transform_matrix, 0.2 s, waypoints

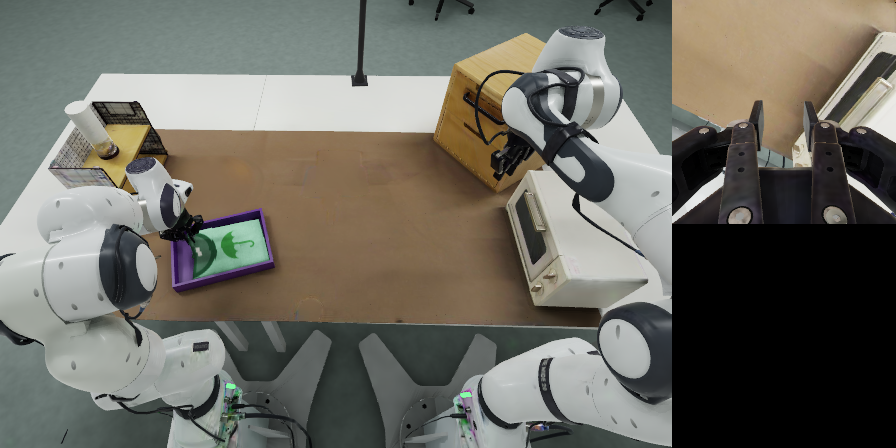R 453 -376 338, 0 0 -100, 51 -86 0, 33. L 424 503 43, 1 0 -100, 48 -88 0, 12. Camera -165 16 1008, 56 2 -83, 3 -100 -1
right matrix: 0.859 0.512 0.001 0.453 0.512 -0.859 -0.001 -0.376 0.001 0.002 -1.000 0.338; gripper: 0.033
left matrix: 0.878 0.479 0.007 0.424 0.479 -0.878 0.002 0.503 0.007 0.001 -1.000 0.043; gripper: 0.012

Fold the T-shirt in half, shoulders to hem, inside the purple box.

right matrix: 0.859 0.512 0.002 0.453 0.512 -0.859 -0.001 -0.376 0.001 0.002 -1.000 0.338
left matrix: 0.877 0.481 0.000 0.423 0.481 -0.877 -0.004 0.501 -0.002 0.003 -1.000 0.044; gripper: 0.000
